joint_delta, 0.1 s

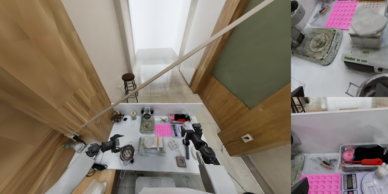R joints 30 -3 -3 125 -5 -27 1, 447 -241 357, 92 2 -38, 1 -100 -3, 89. L joints -31 45 0 -110 0 -6 44, 377 265 275, 42 -71 -56, -91 -29 -31, 73. Torso joints -41. Base. Camera 160 58 978, 71 3 -70, 0 -100 -4

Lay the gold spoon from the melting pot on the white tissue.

L524534471520475455539492 B500500500
